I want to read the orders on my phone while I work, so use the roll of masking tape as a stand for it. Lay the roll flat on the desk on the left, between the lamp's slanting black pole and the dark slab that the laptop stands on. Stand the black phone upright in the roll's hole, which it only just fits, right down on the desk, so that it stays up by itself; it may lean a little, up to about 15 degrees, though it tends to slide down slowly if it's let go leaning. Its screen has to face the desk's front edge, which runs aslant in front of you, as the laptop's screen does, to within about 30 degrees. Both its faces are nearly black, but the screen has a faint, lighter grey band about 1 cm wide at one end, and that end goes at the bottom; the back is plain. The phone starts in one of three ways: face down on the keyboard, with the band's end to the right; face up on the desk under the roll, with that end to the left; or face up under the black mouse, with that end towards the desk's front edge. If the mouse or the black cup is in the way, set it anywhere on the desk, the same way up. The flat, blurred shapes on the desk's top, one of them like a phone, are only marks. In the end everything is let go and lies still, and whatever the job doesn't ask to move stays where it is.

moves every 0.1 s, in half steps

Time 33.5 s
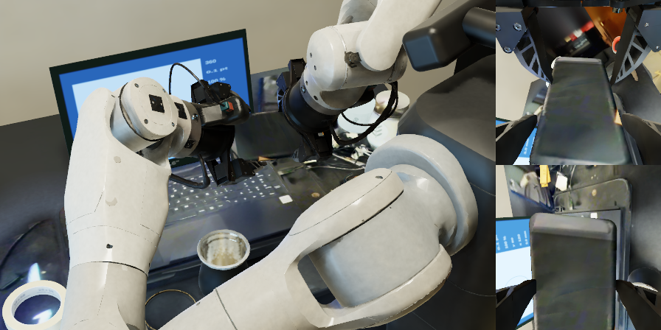C539 R517663471474582550525556421074e581569488 L506660466559556558525556421082e471650353

L507504507
L509504507
L504502503
hold
hold
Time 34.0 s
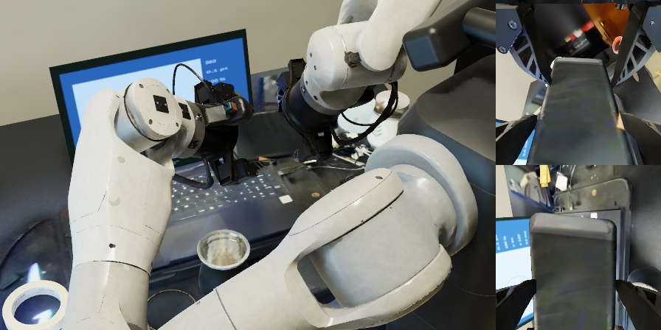C539 R517663471474582550525556421074e581569488 L507661466559556558526556421082e471651353

L502500502502500500460
L502500502502500500460
L500500500500500502460
L500500500500500502460
L500500500500500500460
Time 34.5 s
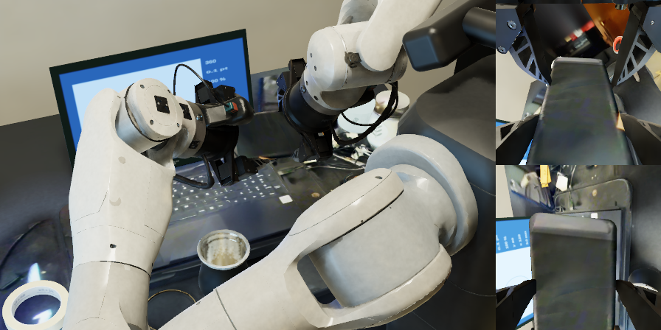C539 R517663471474582550525556421074e581569488 L507661467559555558526556421074e471651353

hold
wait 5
R500500500498500500514
R500500500498500500509
R500500500500500500507
hold
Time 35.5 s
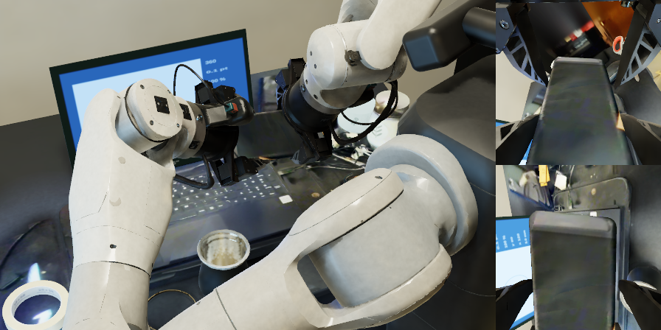C539 R516662471473582550525556421081e582568487 L507661467559555558525556421074e471651353

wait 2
R509478493
R516452484
R510430485
R505428489
R499454494e533476476
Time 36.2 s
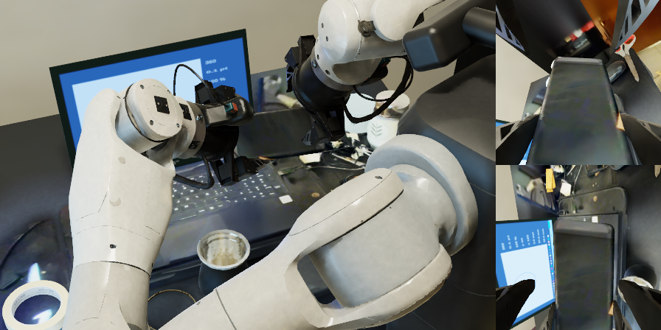C539 R520651468474583550526555421081e589563484 L507661467559555558526556421074e471651353

R496482499e516486484
R498496502
hold
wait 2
L492504501502498502490e501500496
L468514502503490506490e504498485
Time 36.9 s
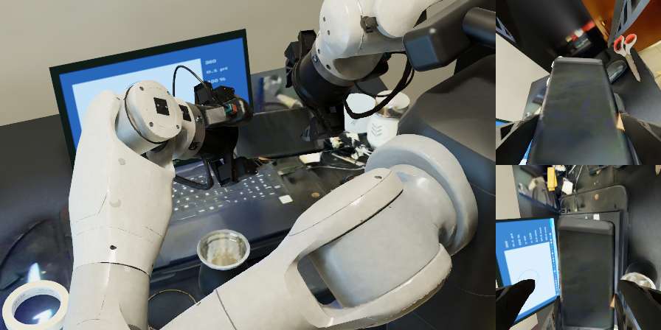C539 R519650468474583550525556421081e591562482 L507661467559555559526556421074e472651353

L434528501502482514490e508492471
L400542495501476520490e511488458
L371554484500470528490e515482448
L351562467499466536490e520474439
L336562449495468543490e522462435
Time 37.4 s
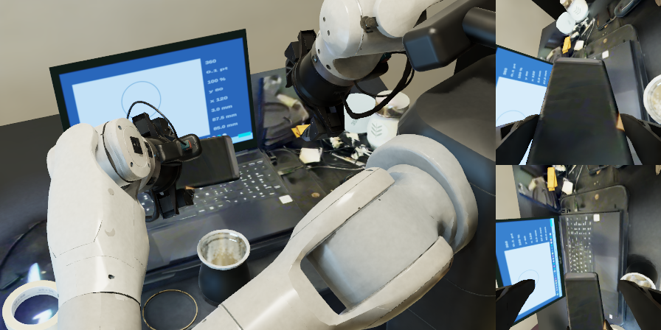C539 R519650468474582550525556421081e591562482 L479673464530564570531563429074e475647342

L331560429490474550490e520450439
L327548411487480556490e521438443
L336536402482488561490e518428451
L350520402476498564490e513418464
L373506410472510562490e507412479
